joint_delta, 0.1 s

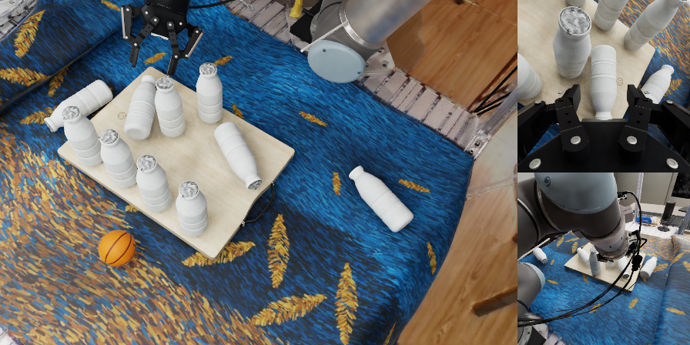R joints -67 -115 133 -117 -53 -102, 421 -181 126, 60 11 -80, 55 -78 30, 61. Camera 783 312 765, -42 -27 -87, -62 79 6

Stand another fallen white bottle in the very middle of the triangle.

R476524524477538469501
